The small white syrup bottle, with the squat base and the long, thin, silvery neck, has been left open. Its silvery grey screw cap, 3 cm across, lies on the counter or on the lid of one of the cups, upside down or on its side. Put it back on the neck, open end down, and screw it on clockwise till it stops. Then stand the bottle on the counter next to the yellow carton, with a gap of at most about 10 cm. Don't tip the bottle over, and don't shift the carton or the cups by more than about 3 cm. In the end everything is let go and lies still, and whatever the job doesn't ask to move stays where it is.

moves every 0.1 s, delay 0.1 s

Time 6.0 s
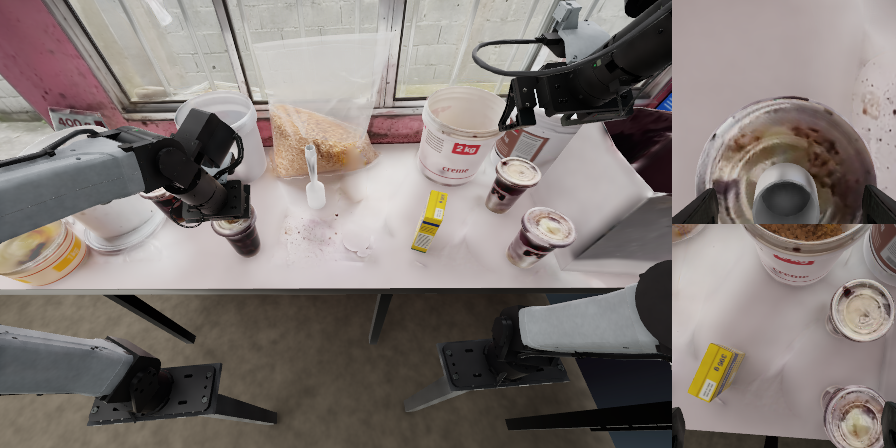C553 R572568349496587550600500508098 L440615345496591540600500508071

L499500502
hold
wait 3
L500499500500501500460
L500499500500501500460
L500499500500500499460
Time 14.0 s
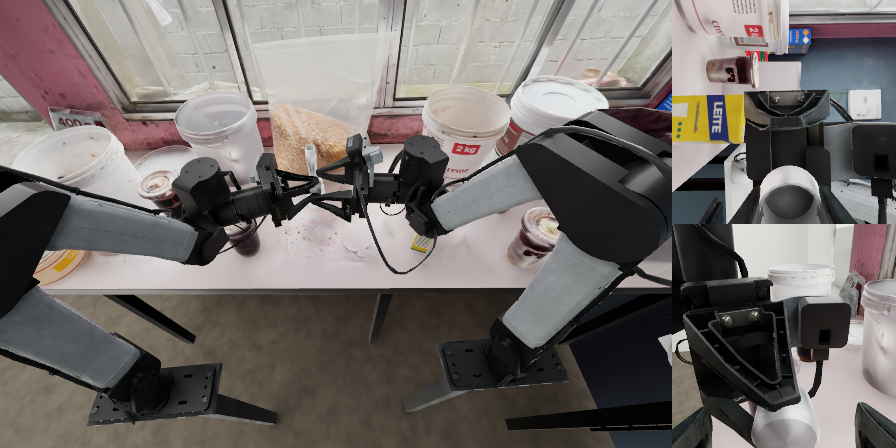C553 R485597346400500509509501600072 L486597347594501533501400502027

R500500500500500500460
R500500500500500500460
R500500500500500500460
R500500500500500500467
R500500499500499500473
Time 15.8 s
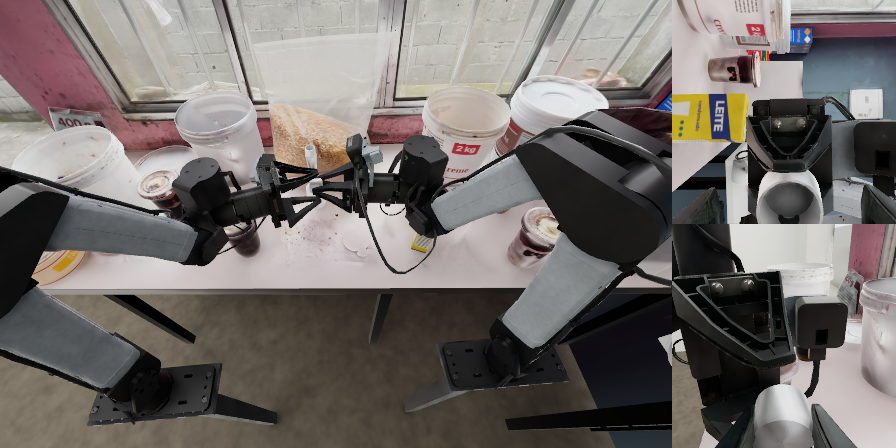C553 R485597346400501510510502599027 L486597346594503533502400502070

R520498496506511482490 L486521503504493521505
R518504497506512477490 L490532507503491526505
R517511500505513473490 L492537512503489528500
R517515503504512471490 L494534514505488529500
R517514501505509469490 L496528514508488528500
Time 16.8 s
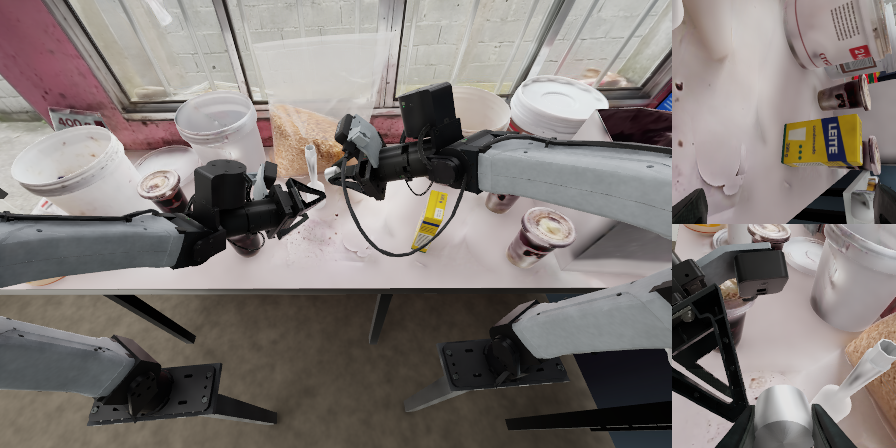C553 R494592349415545529520478595027 L483612347574542552553416491082

R521507490504494468490 L492523519513485527500
R520511490503492468490 L492525521513484527505
R521515490501491467490 L491527521513484527505
R522516489500489467490 L491524521514484526506
R522513488499488468490 L492520522516484525500
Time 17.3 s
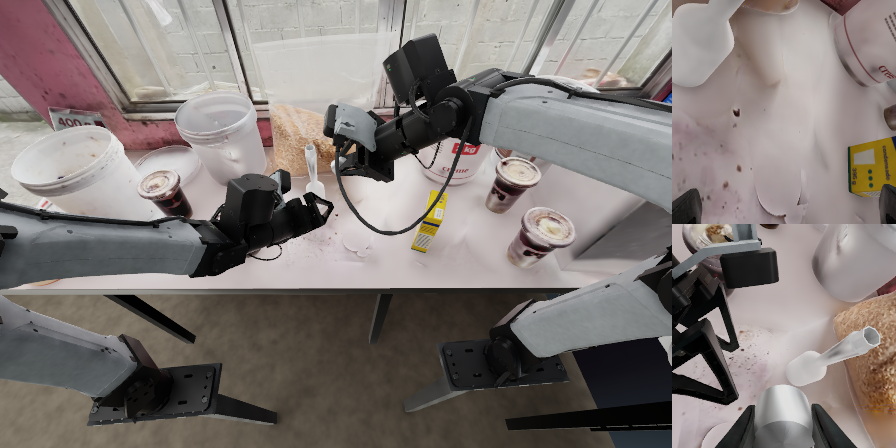C553 R497588350431567528505466594027 L484621349553552567577437489088

R523510487499487468490 L493515524518484523500
R524509486498486469490 L494511525520484522500
R525509485498484469490 L494508525522484520500
R526510484497484469490 L495507525522484520500
R527512483496483469490 L495505525523484519500
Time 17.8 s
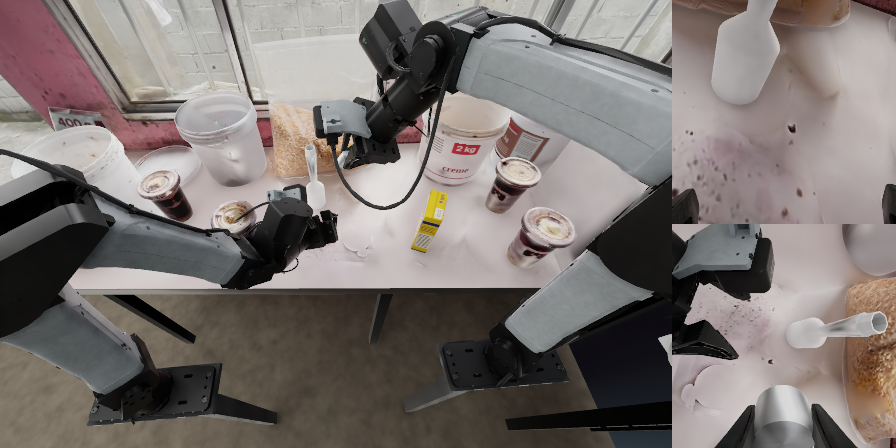C553 R500586351450583523482464592027 L483631352528551581593464491090

R528514483495483469490 L495503525523484518500
R525514483495487475490 L495498521519487512500
R523516483495487477490 L494496520518488511500
R520516483495487478490 L494494520517489510500
R517514485495487479490 L496498519516489511500
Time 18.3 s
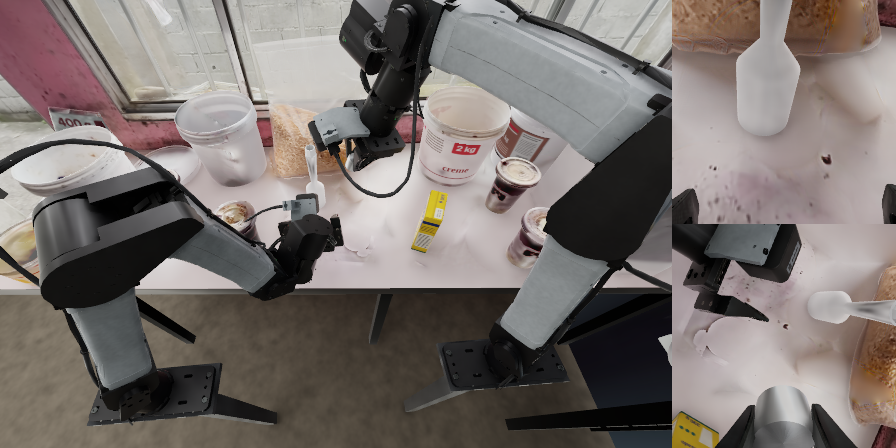C553 R503588351469594516461471587027 L482635358510537592599484496090

R515512486495490483490 L496500513511491509500
R517511486495491484490 L496498512510492508500
R517509486495491484490 L496497512511492507500
R515509487496490483490 L497500513511492508500
R514511486495490482490 L495504513511492509500
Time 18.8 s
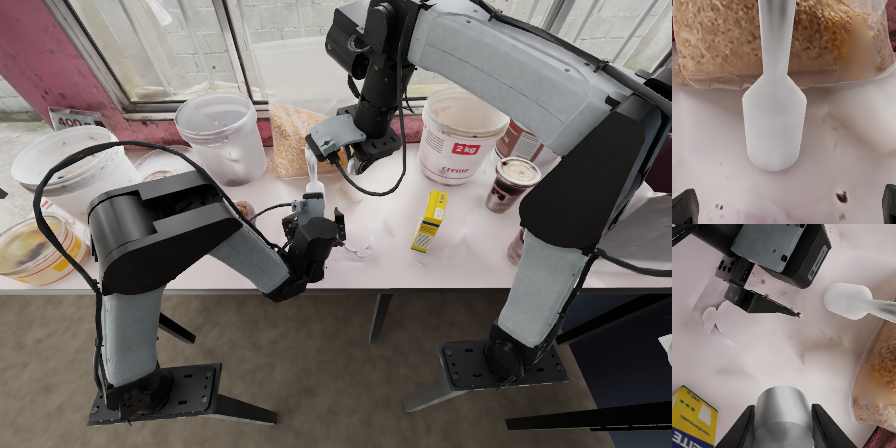C553 R504590351480597514449478583027 L482634362500523597600494501090

R515511486495491484490 L495502510509493508500
R516508486495493487490 L495500508507494505500
R517506487495495489490 L495500506504495503500
R516504487496496491490 L496502505503496502500
R514504487496496491490 L496506504501496502500
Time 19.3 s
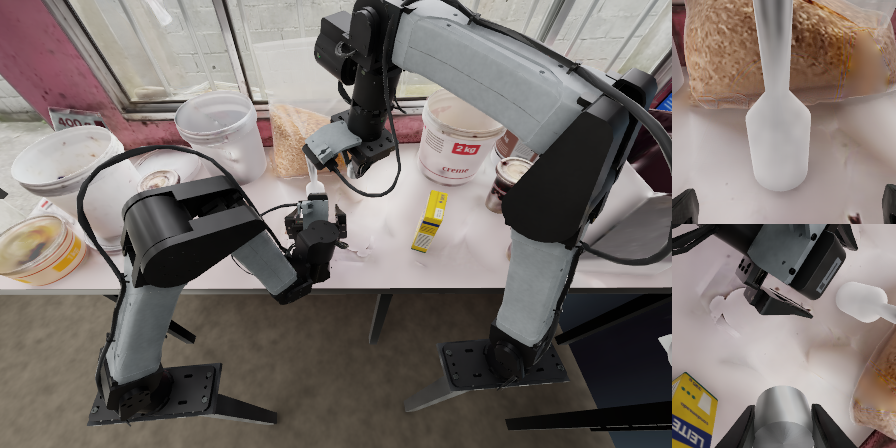C553 R504592351485598512443482580028 L482633364497516599600499504090

R514505487496497491490 L496507503501496502500
R512504488496497492490 L496507502500497502500
R510503490496498494490 L496505502
R507503494497499496490 L497502501
R504502497
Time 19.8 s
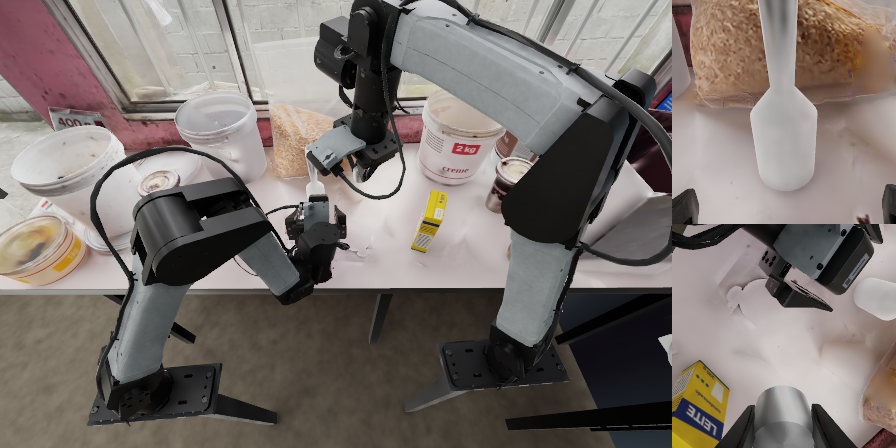C553 R507592348491599509440487579028 L482635365494515599600501506090

R501502499
hold
hold
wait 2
L499504512
L498507524
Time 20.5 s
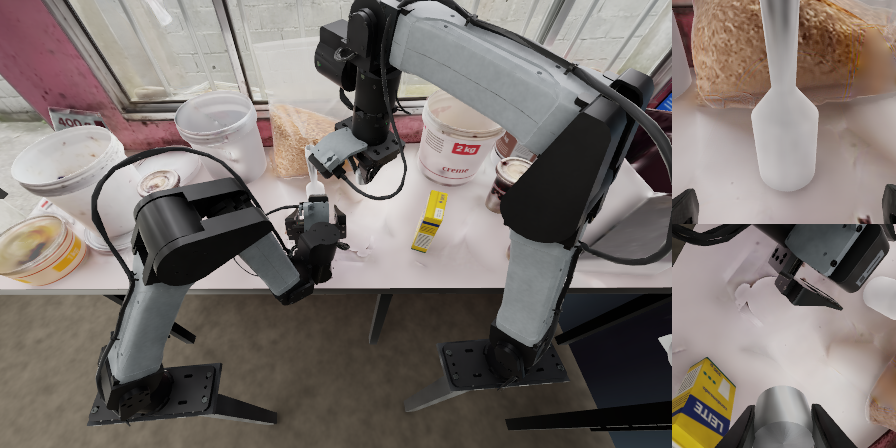C553 R507593347493599508439490579028 L482635365493515599600501507090

L497508532
L497507533
L501505527499504500500
L505504519499505500500
L506504515499505500500
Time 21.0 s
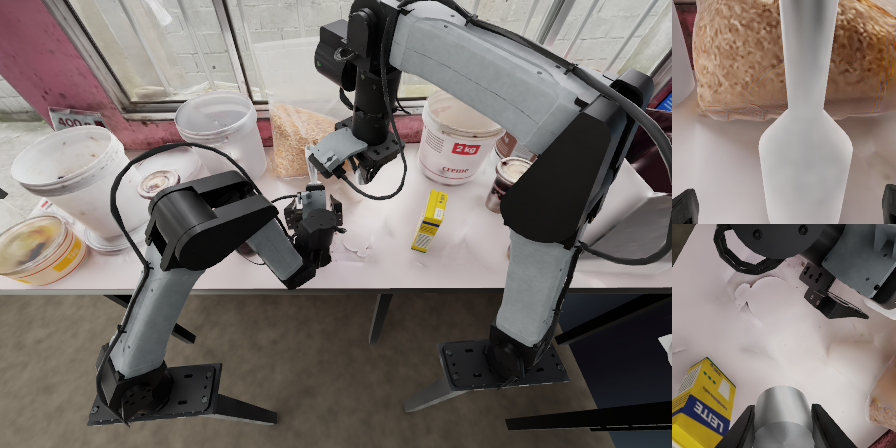C553 R507593347493599508439490579028 L479637376489514598599500511090

L505505514498505501500
L504505513498504501500
L503505512498504501500
L503507511497504501500
L503508511497504502500
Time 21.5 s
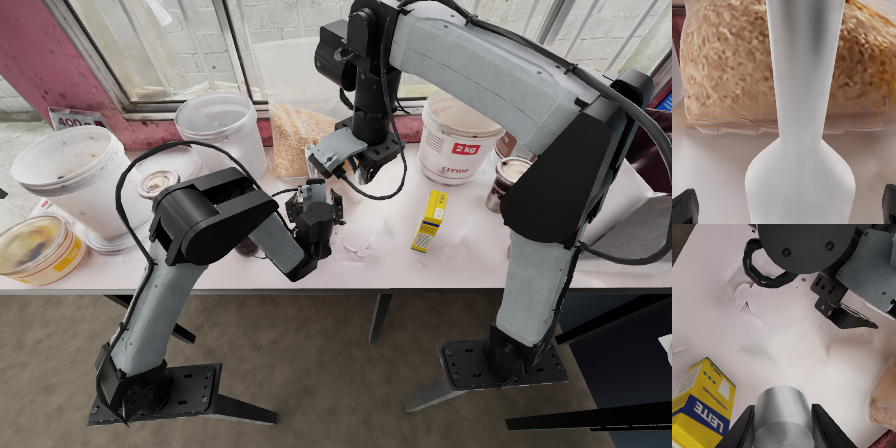C553 R507593347493599508439490579028 L479637380490513599599499511090

L503509511497504502500
L503509509497504503500
L503509505496504503500
L503508503496504503500
L503507502496504503500
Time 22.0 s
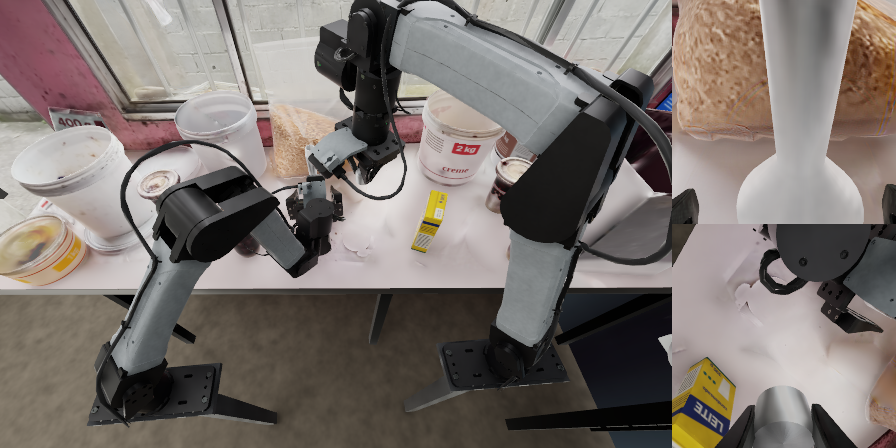C553 R507593347493599508439490579028 L479637383490512599599498510090

L503507502496504503500
L503507502496504503500
L502506502497503502500
L501503501
hold
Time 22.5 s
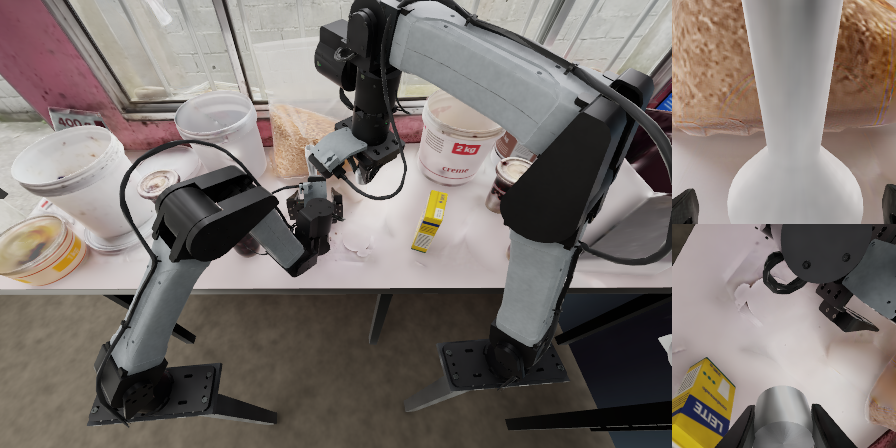C553 R507593347493599508439489579028 L480639383492515599600501508090

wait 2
L500498500
L500498500
L500498500
L500498500
L500498500
L500498500
L500498500
L500498500501500499460
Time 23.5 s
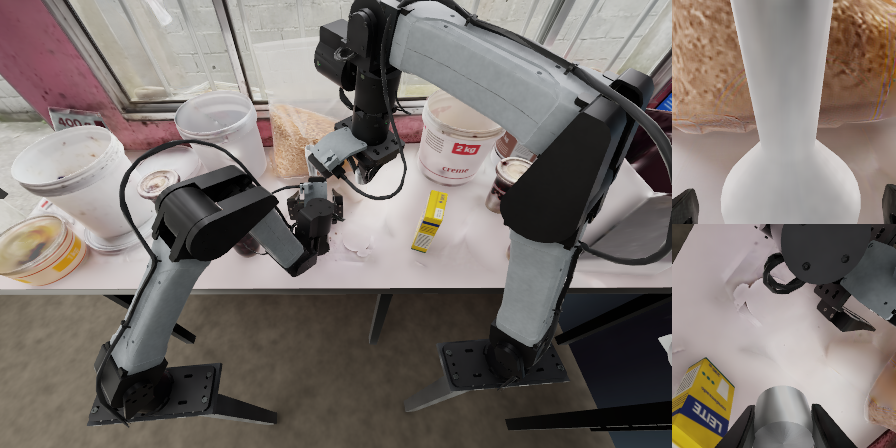C553 R507593348493599508439489579028 L480640383493516598600501506090

L500498500501500499460
L500498500501500499460
L500498500501500499460
L500498500501500500460
L500498500501500500460
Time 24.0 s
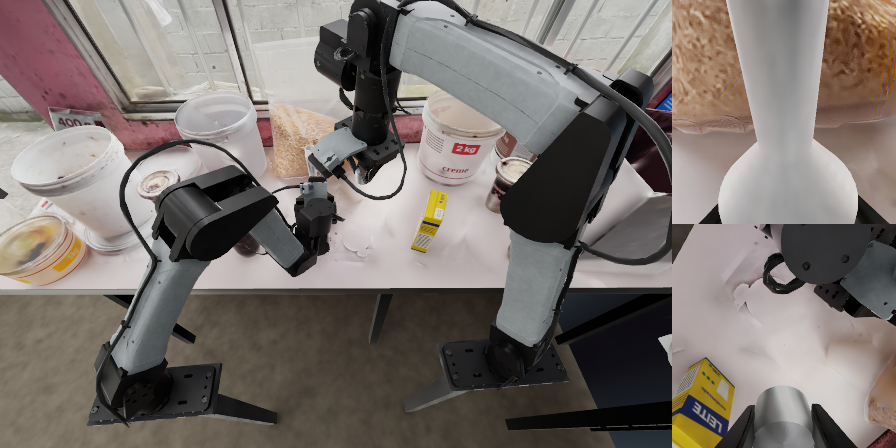C553 R507593348493599508439489579028 L480640383494516598600501506047

L500498500500500499460
L506494493501503499490
L513490486501506499490
L521490475500508499490
L529490467500510500490
L536490461500512500490
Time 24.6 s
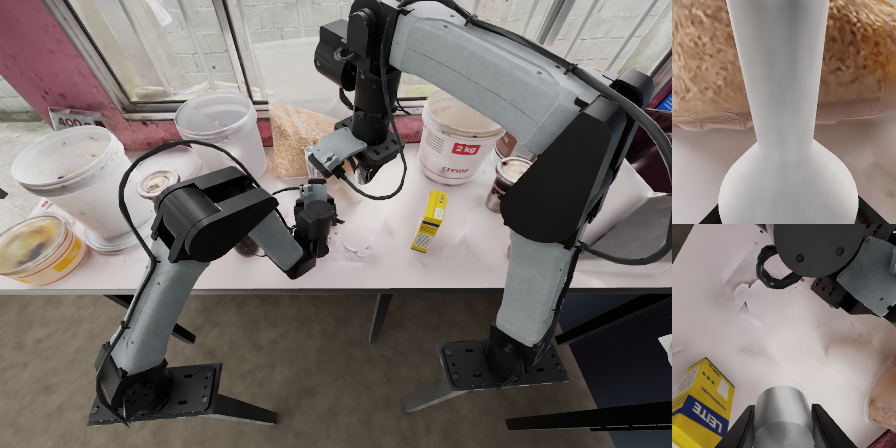C553 R507593348493599508439489579028 L481640381496516599600501504047

L537490460501512499490
L534490461501511499490
L531490463501510499490
L531490462501510499490
L530490463501509499490
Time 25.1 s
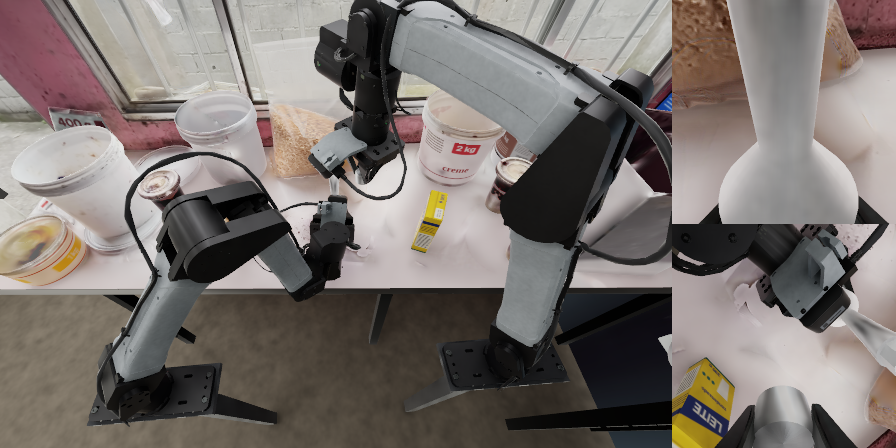C553 R507593348493599508439489579028 L496639365511516598599502488047

L526490466500508499490
L521490472500506498490
L515492478500505498490
L511493482500504498490
L508495484500504499490
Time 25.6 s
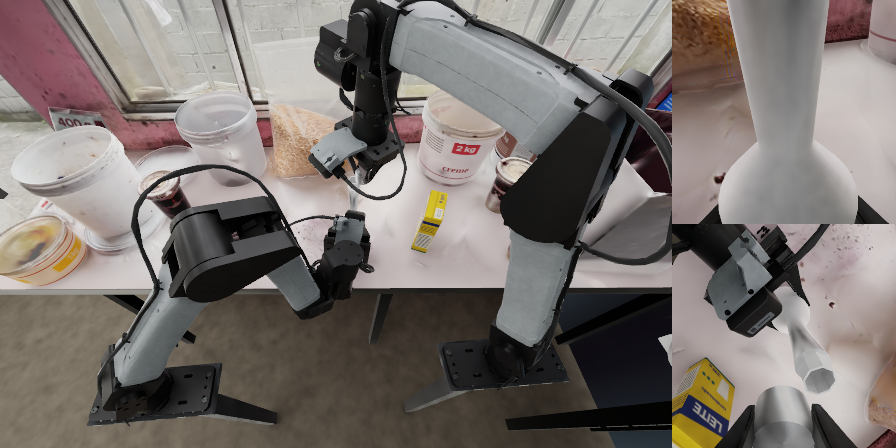C553 R507593348493599508439489579028 L505639356521516596598502479047

L508496485500504498490
L508497485500504499490
L508498486500505499490
L508498486500505499490
L506501489500504499490
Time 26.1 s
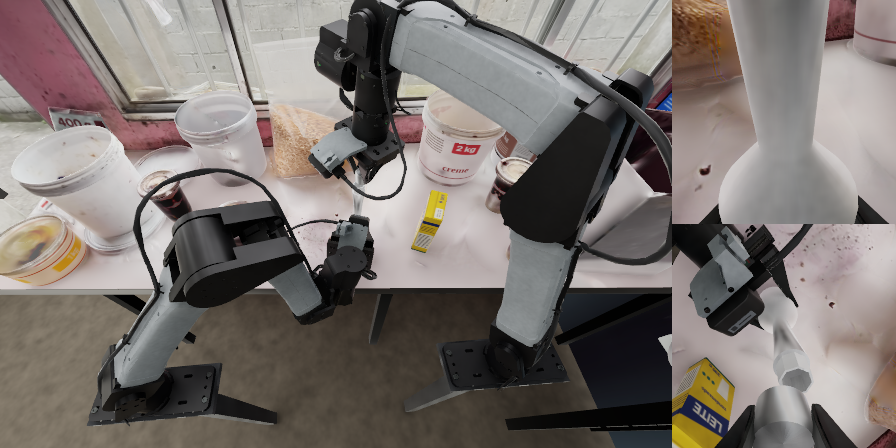C553 R507593348493599508439489579028 L507640353524516596597502476047

L504503490500503499490
L504503492
L503503492
L502503493
L502503493
L502503493
L502503493
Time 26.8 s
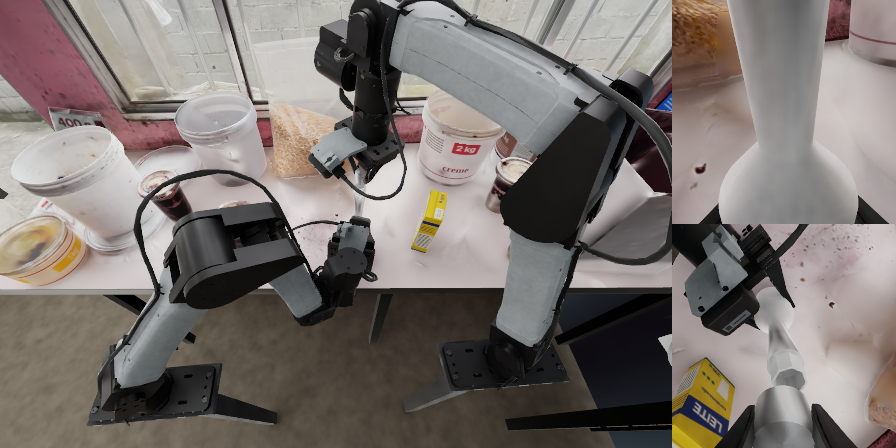C553 R507593348493599508439489579028 L507639352525516596597501475047

L502503494
L501503496
L500502498
L499502499
L500502499
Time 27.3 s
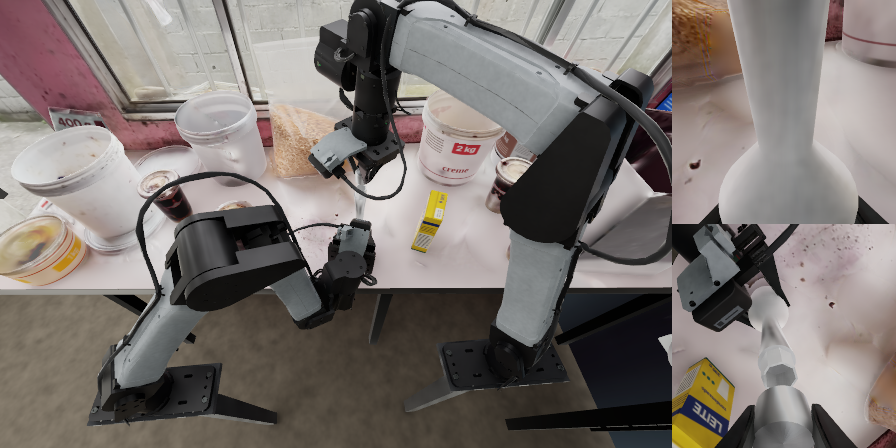C553 R507593348493599508439489579028 L508639351527515595596501473047

L500502499
L500502500
L500502500
L500502500
L500502500
L500502500
L500502500
L500502500
R500504500499500500490 L500502500
R499509501498500499490 L500502500
R499512502497500498490 L500502500
R498514503497500497490
R498513503497500497490
